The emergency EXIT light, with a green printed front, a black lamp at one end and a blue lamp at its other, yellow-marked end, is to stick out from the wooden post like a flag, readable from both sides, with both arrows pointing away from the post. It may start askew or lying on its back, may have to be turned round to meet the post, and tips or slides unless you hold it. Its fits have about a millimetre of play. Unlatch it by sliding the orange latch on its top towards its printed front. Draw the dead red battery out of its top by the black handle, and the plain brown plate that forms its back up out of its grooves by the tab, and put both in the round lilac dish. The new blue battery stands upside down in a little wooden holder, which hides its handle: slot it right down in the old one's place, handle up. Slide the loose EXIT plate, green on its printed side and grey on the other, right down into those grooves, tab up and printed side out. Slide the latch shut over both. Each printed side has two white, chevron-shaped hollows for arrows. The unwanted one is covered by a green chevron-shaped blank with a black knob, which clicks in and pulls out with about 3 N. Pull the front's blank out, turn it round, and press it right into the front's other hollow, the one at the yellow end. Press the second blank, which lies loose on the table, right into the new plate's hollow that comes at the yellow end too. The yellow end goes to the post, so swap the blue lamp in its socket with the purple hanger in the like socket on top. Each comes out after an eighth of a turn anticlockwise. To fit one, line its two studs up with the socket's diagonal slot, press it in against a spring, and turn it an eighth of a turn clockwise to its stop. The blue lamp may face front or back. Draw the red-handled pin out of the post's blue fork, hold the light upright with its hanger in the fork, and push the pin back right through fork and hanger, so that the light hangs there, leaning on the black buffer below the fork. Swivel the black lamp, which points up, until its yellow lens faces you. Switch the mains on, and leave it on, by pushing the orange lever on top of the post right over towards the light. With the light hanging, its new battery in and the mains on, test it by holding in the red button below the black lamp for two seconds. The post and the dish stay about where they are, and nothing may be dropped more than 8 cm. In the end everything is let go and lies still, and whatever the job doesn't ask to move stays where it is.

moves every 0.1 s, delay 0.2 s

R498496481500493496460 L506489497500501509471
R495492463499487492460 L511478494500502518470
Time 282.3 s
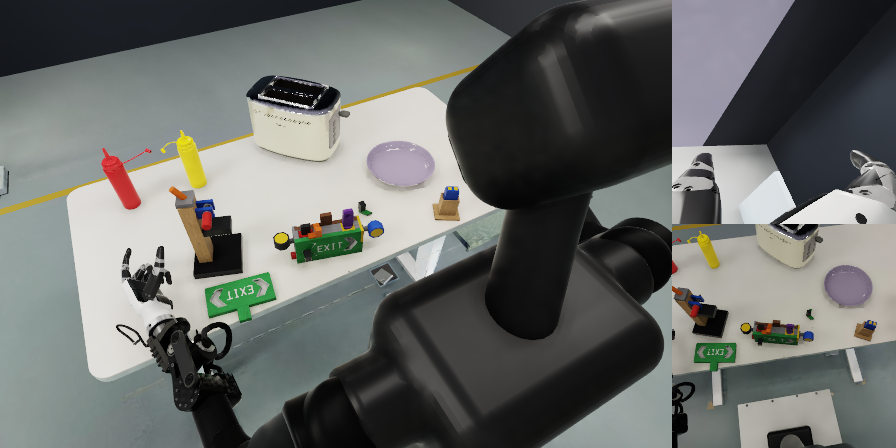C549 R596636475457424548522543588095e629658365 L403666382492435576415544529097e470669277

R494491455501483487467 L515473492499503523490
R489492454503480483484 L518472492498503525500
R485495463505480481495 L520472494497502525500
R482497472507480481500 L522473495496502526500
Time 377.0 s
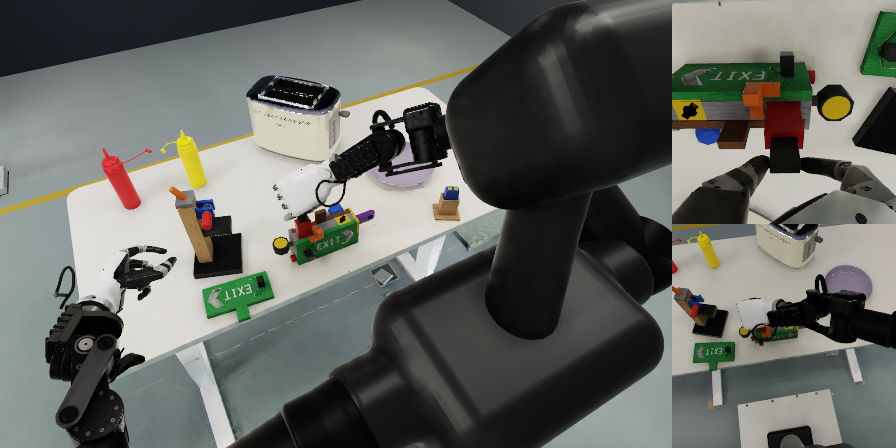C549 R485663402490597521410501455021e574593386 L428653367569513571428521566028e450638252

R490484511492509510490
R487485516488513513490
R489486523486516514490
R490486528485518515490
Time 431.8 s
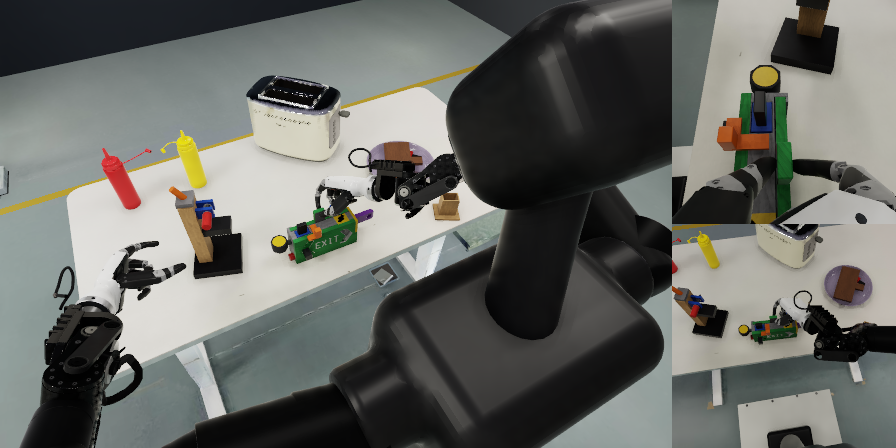C549 R495677412428563472460495592010e586606393 L428653367569512571428521567090e444602256

R501501500500500500514 L528465522497509514491
R498496502501501501505 L535464527495511518500
R506490504 L542471532495514521500
R514483506 L545482534495515522500
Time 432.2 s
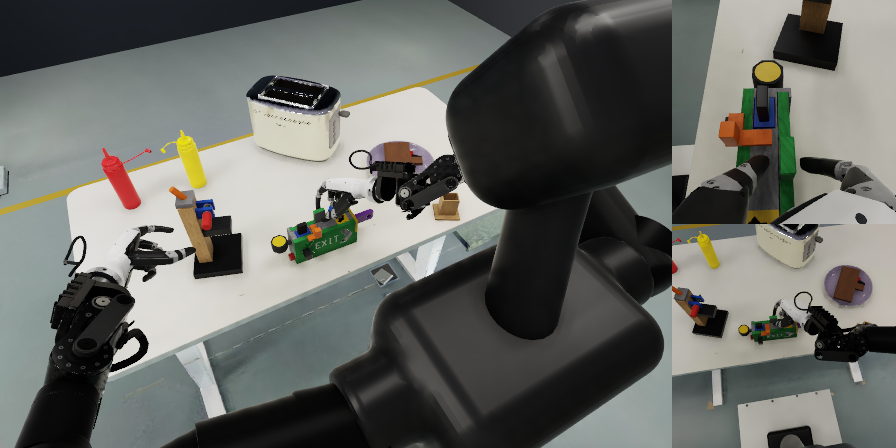C549 R496678412428564471460496592023e587606393 L438644373573531561433514573074e443601259

R512477504501498499500 L547499534494515521500
R507475498502495497500 L547512533494514521500
R499476490505491493500 L543527530494513519500
R495478484506488490500 L539536528494513518500
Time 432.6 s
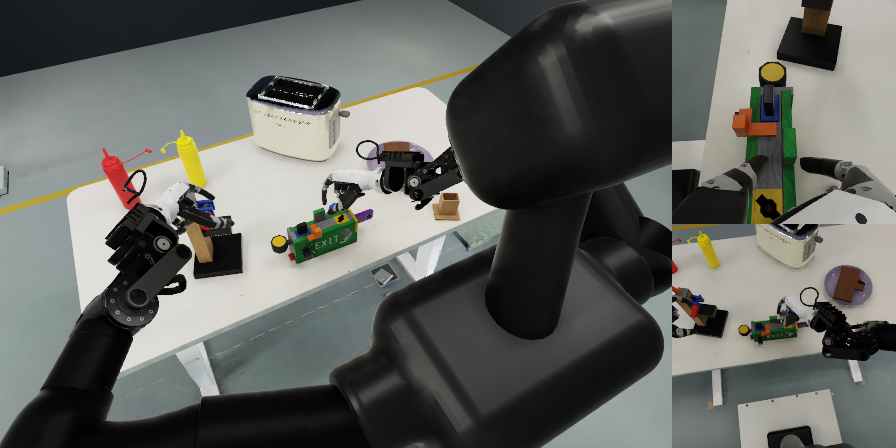C549 R500670412431566469456497590023e590600392 L455645386568560542446502584074e441603273

R492492481506486490500 L534543524494511516500
R492506481507486490500 L532545522495509514500
R494517484505489491500 L528548519495508512500
R494519487504491493500e478499494 L525550517495508511500
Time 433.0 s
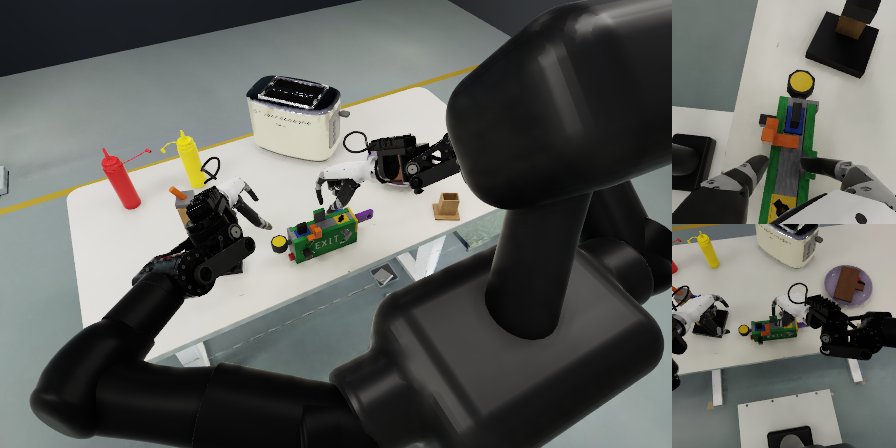C549 R499667406446577464442497581023e588594390 L468660395558576528459498591074e440607290

R497512494502495496500e486498495 L519545514496506510500
R497502498 L517540511497505508500e513509530
R499499501 L509522506498503504500e508502517
L502505502
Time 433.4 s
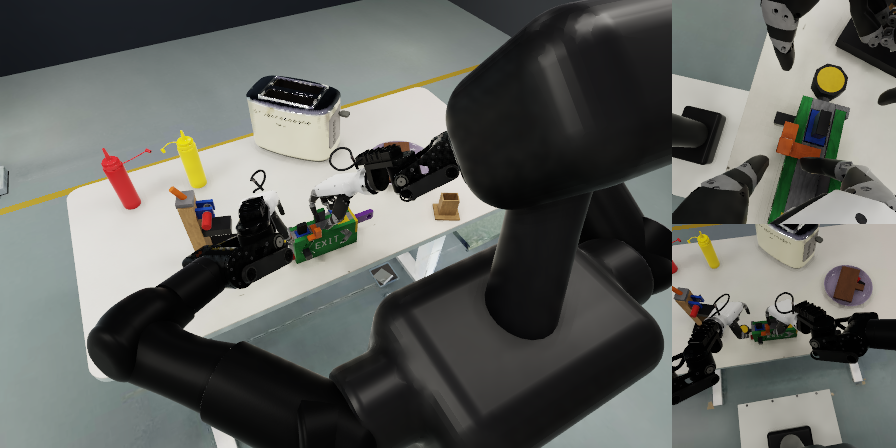C549 R497672402457582463433499574023e581593389 L477680401548586518468497595074e444614304

L499498502
hold
hold
hold
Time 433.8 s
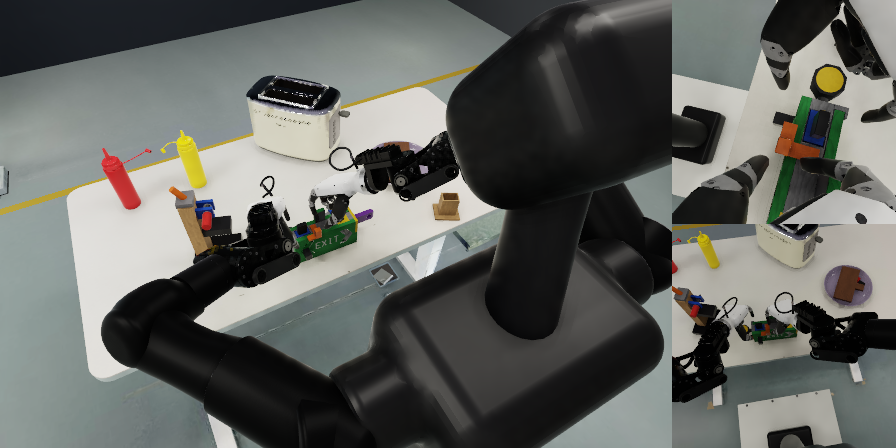C549 R497672402457582463433499574023e581593389 L478683402546587516470498595074e446614308

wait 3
R496506497500500500505 L503507502
R492513494500500500505 L506515503
R493515493 L507518502
R496513495 L505515501
R498507498 L502508500
R500503499 L500504499e502496503
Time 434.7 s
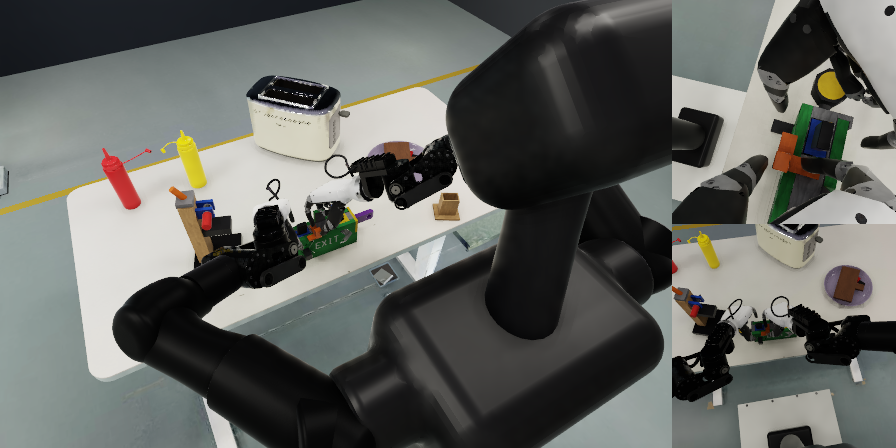C549 R494677400457582463433498574025e578596388 L481688404546587517471497596074e448617311

L499502499e501495502
hold
R500501500500500500471 L500500500500499500460
R500501500500500500471 L500500500500499500460
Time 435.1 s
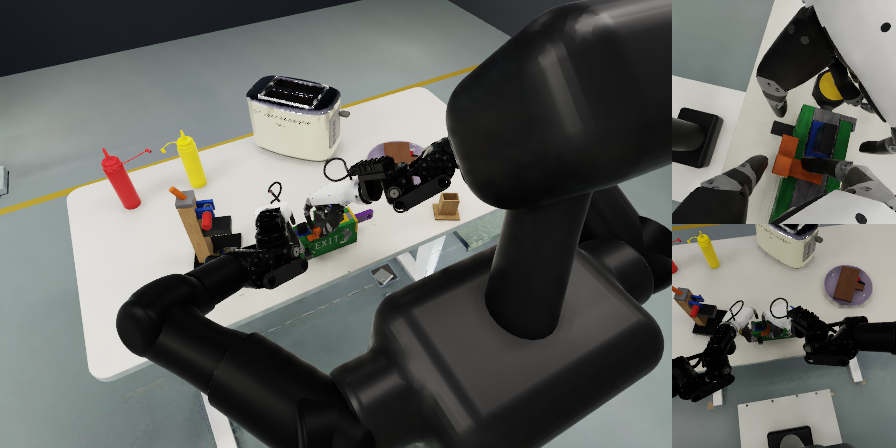C549 R494677399457582463433499574025e577596388 L481689404546587516470498596074e448616312

R500501500500500500493 L500500500500500500460
R500501500500500500493 L500500500500500500461
R500501500500500500493 L500500500500500500461
L500500500500500500461
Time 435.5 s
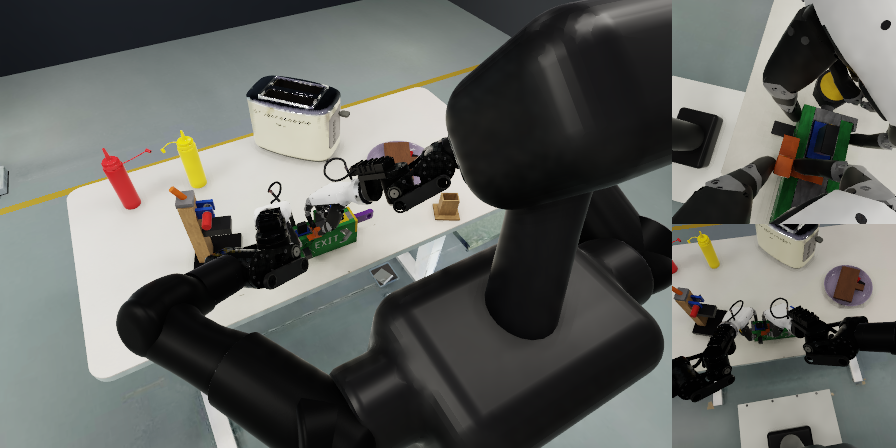C549 R494677400457582463433498574013e577597388 L481689404545588517470498595046e448616312

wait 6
R499500502
R498500505
R497500506
R497500506
R497500506
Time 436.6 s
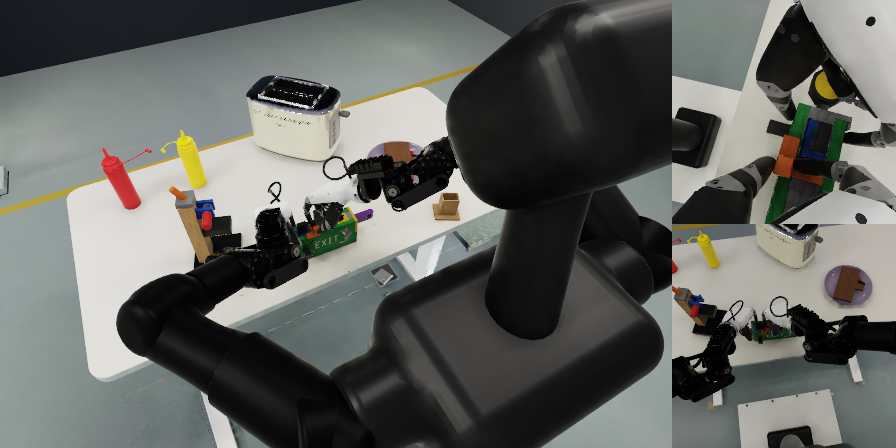C549 R493677401457582463433498574012e577597388 L481689404545588517470498595046e448616312

R497500506 Le502491504
R498500504 Le502491504
R499500503
R500500503 L503500499
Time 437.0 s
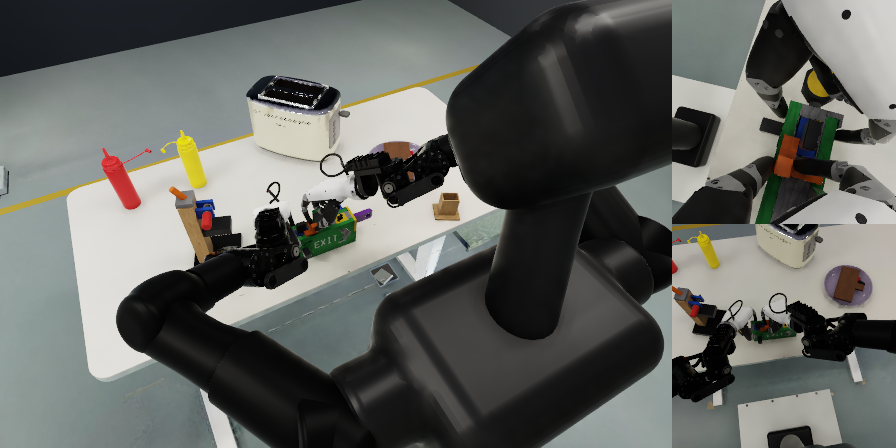C549 R492677403457582462433499574012e576598388 L480689404545588517469497595046e449615312

R501500503 L503500499
R501500503 L503500499
R501500503 L503500499
R501500503 L503500499
R501500503 L503500499
R501500503 L503500499
R501500503 L503500499
R501500503 L503500499
R501500503 L503500499
R501500503 L503500499
R500500502500501500525 L503500499
R500500500500501500525 L503500499
R500500500500501500513 L503500499
R499498500500500500505
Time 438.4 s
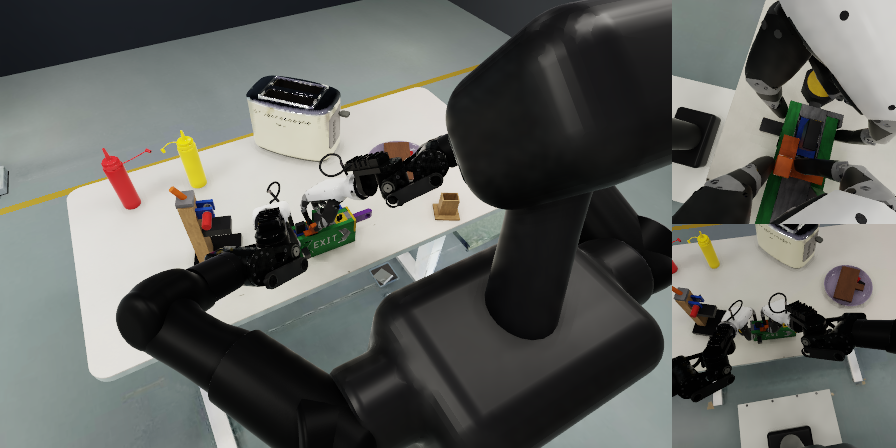C549 R492678403457582463433499574023e576598388 L481689404545588516470498595046e449614312

R504488504
R508477509
R511470513
R512470512
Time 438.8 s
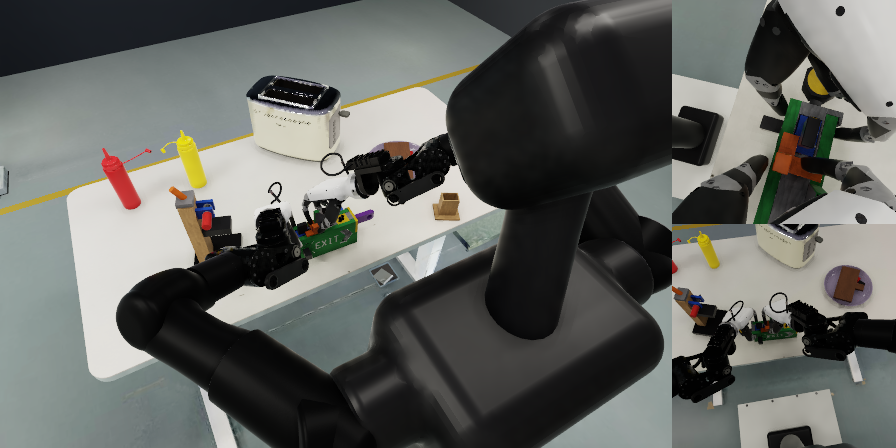C549 R494676403458583462433500574024e578596388 L481689404545588516470498595046e449614312

R514473511
R514476510
R508485506
R502493503
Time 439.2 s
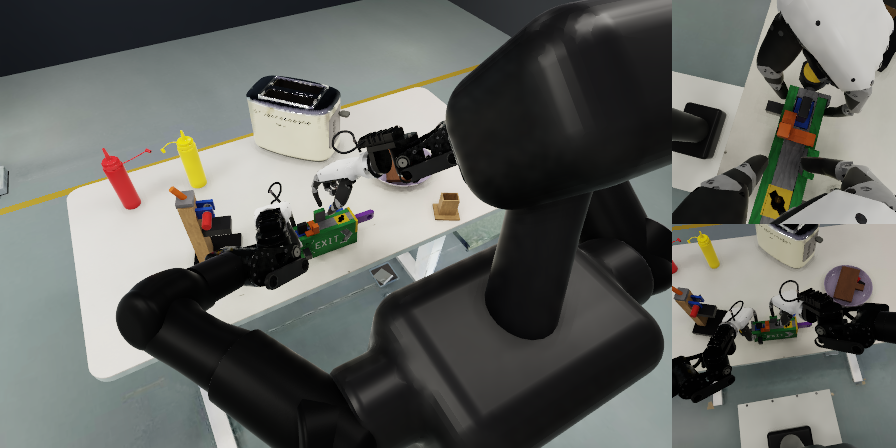C549 R500665408458582462433500574024e585590388 L481689404545588516470498595046e449614312

R500497500
R500497501
R500498501
hold
hold
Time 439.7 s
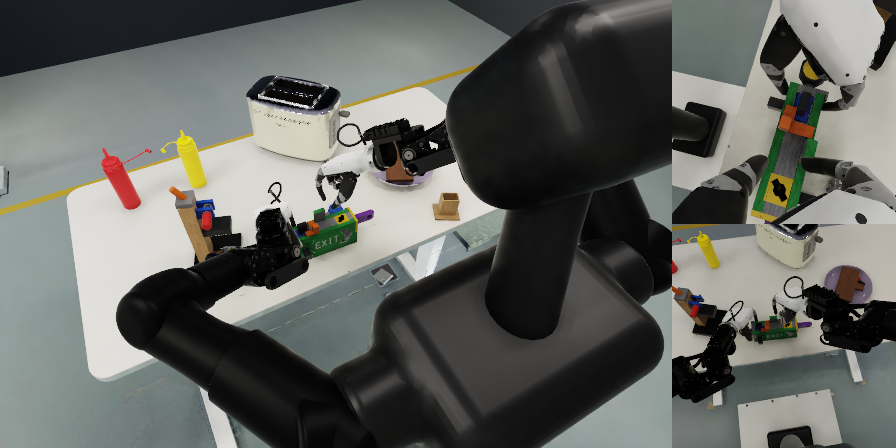C549 R501664409457582462433499574024e587589388 L481689404545588517470498595046e449614312

L500493501
L500486501
L498488506501509500490
L496493510501517500490
L492497512500521500490
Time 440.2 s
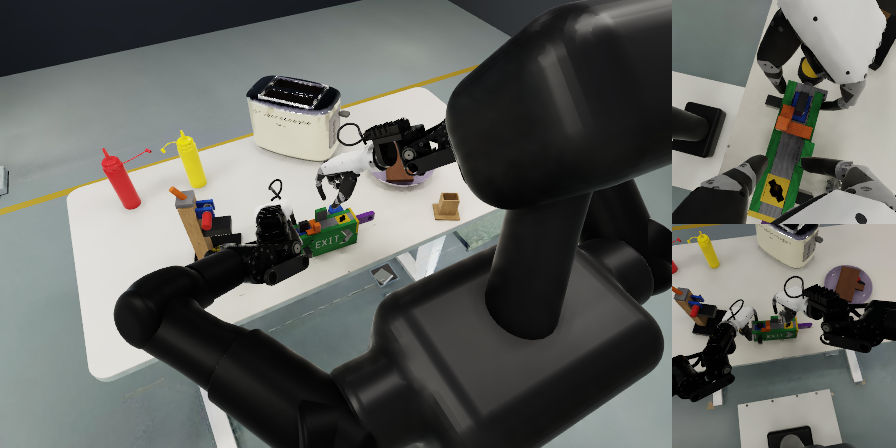C549 R501663409457582463433499574025e587589388 L482686404547587513476498597046e449613312

L492498515501523501490
L494499515501523501490
L497499514500523501490
L497500512500517501490
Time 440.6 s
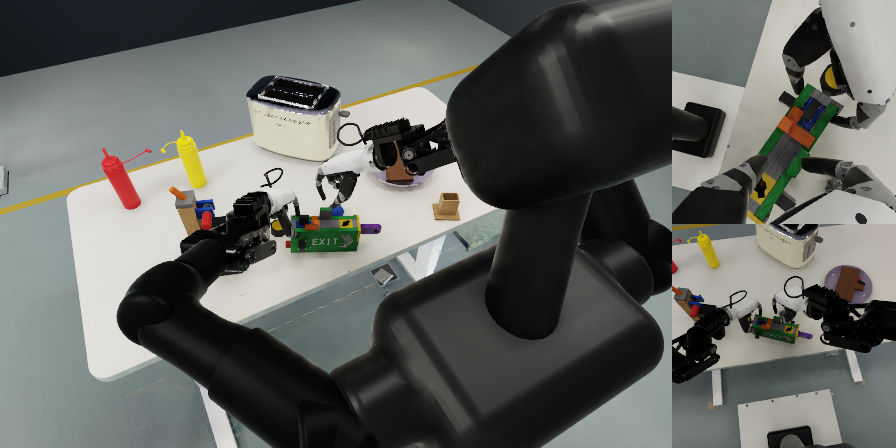C549 R501663409457582463433499574025e587589388 L482686409549587497511497599046e450613315

L497502510500512501490
L497508505500506500490
L497514501
L498510499
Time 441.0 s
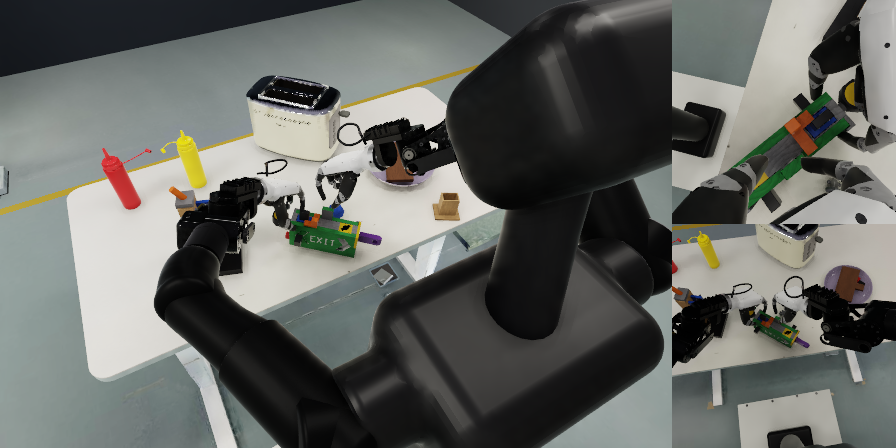C549 R501663409457582463433499574025e587589388 L482686412547588488530497595046e455615321

L501505498
L500502499
hold
hold
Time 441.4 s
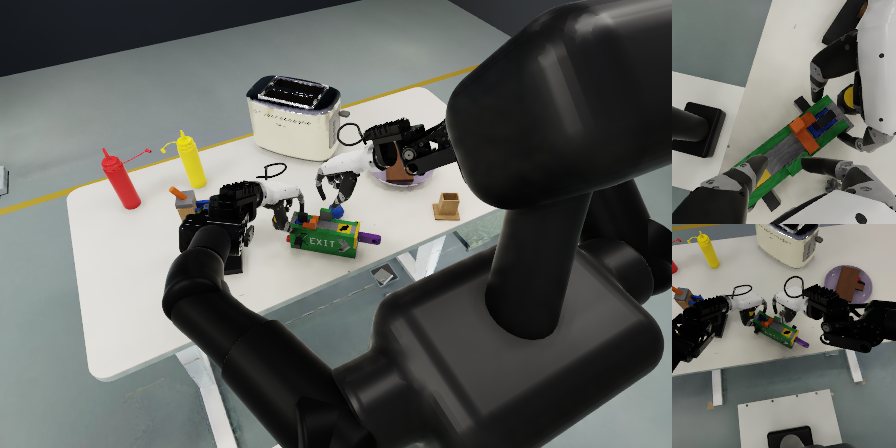C549 R501663409457582463433499574025e587589388 L482688412547588487531497595046e456617322

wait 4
R502507507498503504528
R505514515496506507528
R510523522494508508514
R510525526494509510500
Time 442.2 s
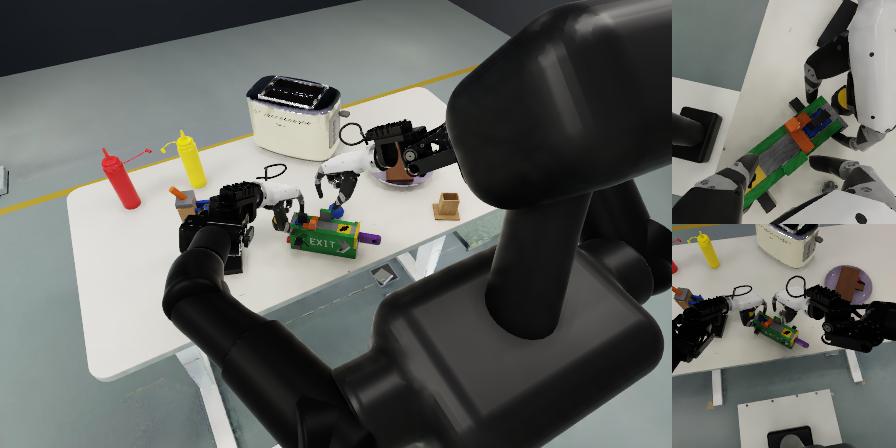C549 R501666411451579462436497577048e589592390 L482689412547588487531498595046e456617322

R510524523494508508500
R510524523494508506500
R508524525495508507500
R509527526495508508500
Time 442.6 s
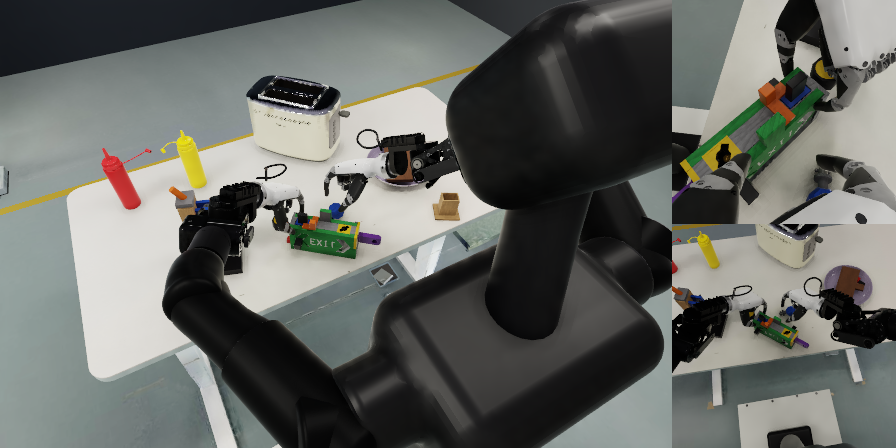C549 R504674420439570462444496583049e592601393 L482689412547588487531498595046e456617322

R506517515496505504500
R505516511497504502500
R503516513498503503500
R505520513498503502500
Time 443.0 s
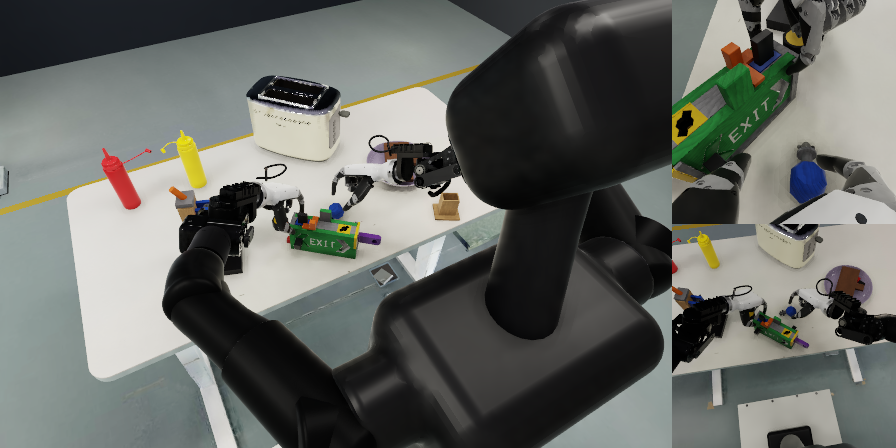C549 R507682428430561464452497588049e594611394 L482689412547588487531498595046e456617322

R503515510498503502500
R502511507498502501500
R502509505
R501508505499501501500
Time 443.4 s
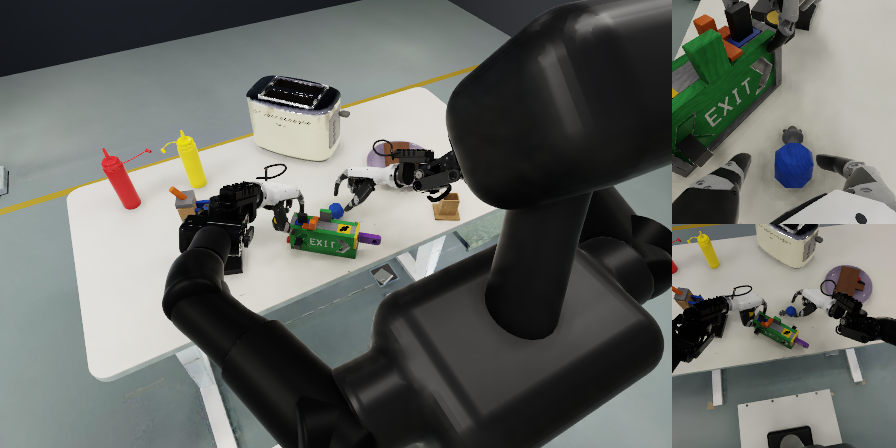C549 R509689433427559465456498590049e593617394 L482689412547588487531498595046e456617322

R501507504
R501507503499501500500
R500507504
R500507504499501501500
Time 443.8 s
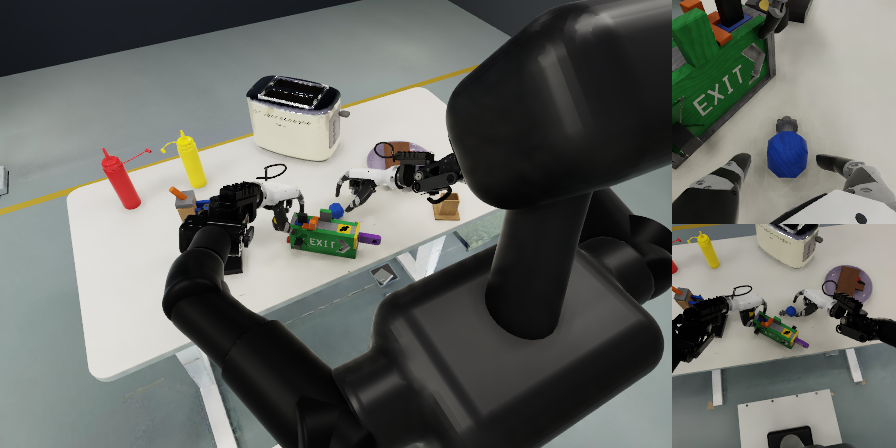C549 R509691435426558466457498590049e593619394 L482689412547588487531498595046e456617322

R501505503
R501503501
hold
hold
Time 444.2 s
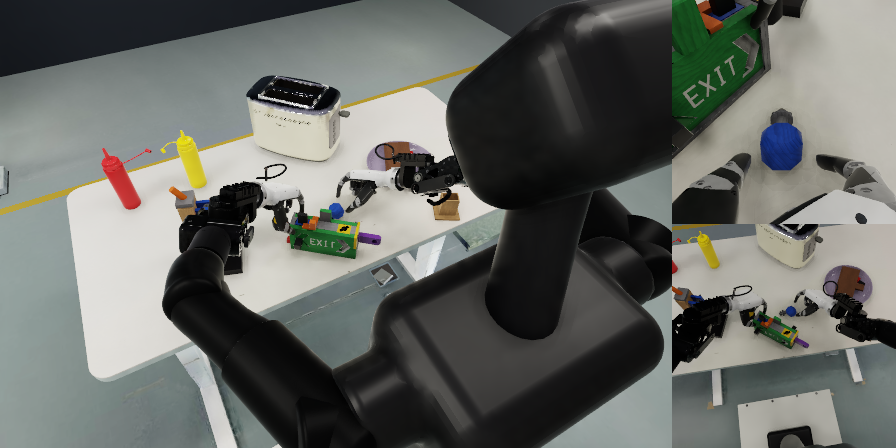C549 R510693436425557466457498590050e592621394 L482689412547588487531498595046e456617322

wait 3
R493506496500501500500
R487511493
R487511492
R491508496
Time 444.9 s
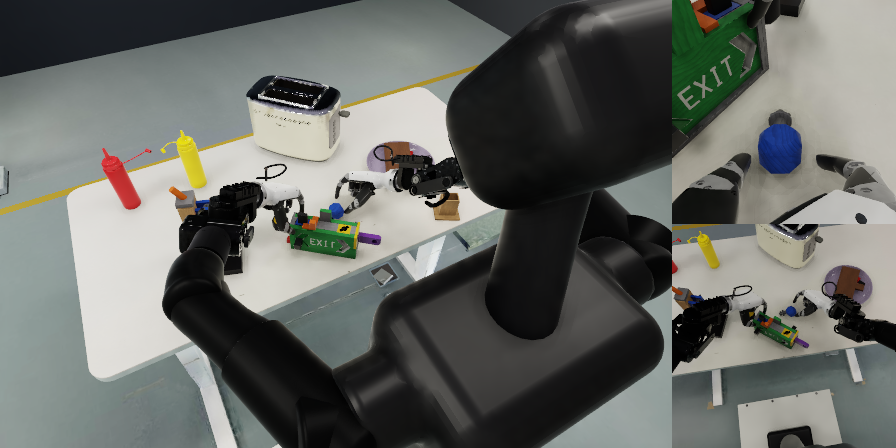C549 R507696435425557467458498591050e590623393 L482689412547588487531498595046e456617322

R496504499
hold
hold
hold
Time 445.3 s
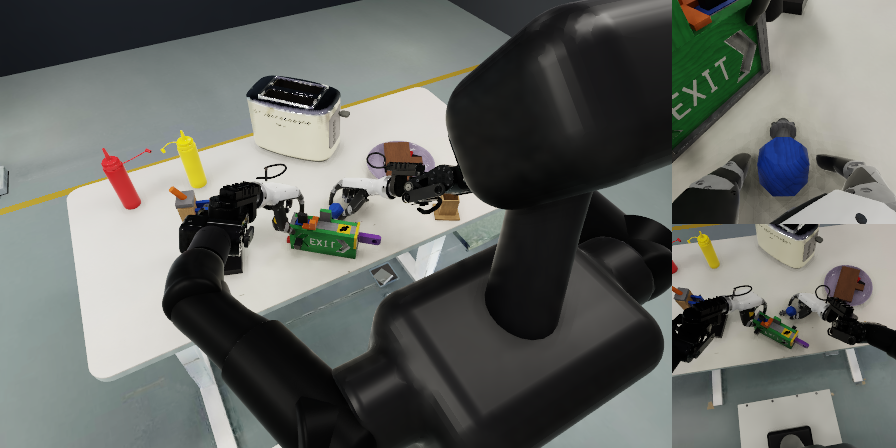C549 R505698433425557466458498591050e588625392 L482689412547588487531498595046e456617322

R500500500500501500460
R500500500500501500460
R499500499500500500470
R500500500500500500471
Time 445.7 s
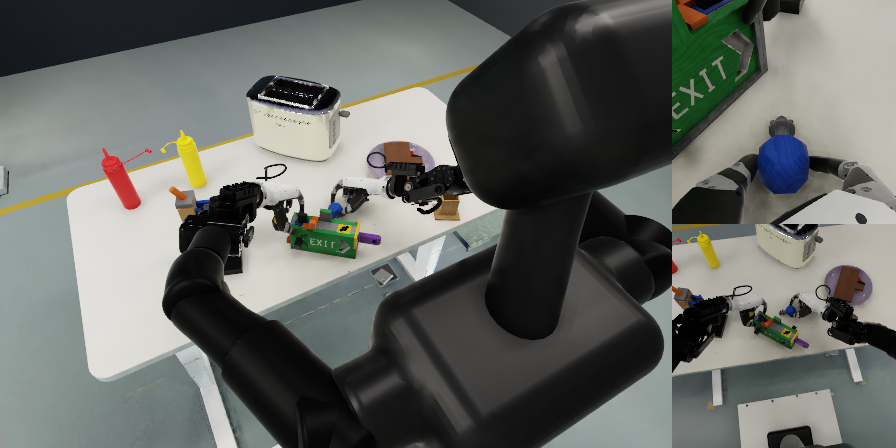C549 R505698434425557467459498591035e588625392 L482689412547588487531498595046e456617322

R500500500500500500471
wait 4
R500490500
R500480500
R500467498506494499490
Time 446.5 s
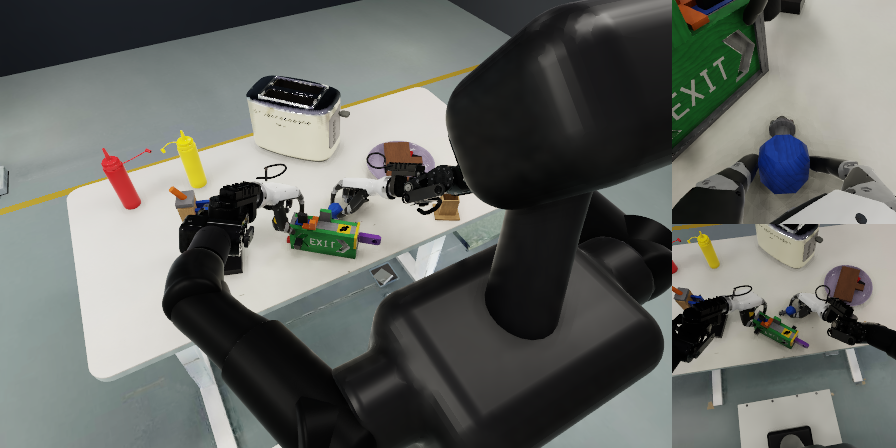C549 R505697433425557467459499591035e588624393 L482689412547588487531498595046e456617322

R501460494510488497490
R502451491515483496490
R502446489518480496490
R502448489518479496490
